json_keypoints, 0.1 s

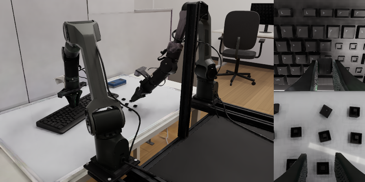R 233 -80 60, 63 26 -73, 31 -95 -7, 30. L 384 158 61, 2 2 -100, 28 -96 -2, 15. Camera -427 667 480, 61 -70 -36, -75 -66 0
{"right": {"points": [157.3, -111.1, 147.4, 225.0, -56.1, 61.3, 240.6, -103.3, 57.9]}, "left": {"points": [381.9, 155.8, 180.8, 388.6, 141.4, 60.6, 378.9, 175.3, 61.2]}}

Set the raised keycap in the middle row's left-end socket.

{"right": {"points": [154.5, -109.5, 137.2, 225.8, -56.0, 52.9, 242.9, -104.4, 52.2]}, "left": {"points": [382.2, 150.9, 173.6, 388.6, 143.6, 53.6, 383.2, 162.9, 53.8]}}
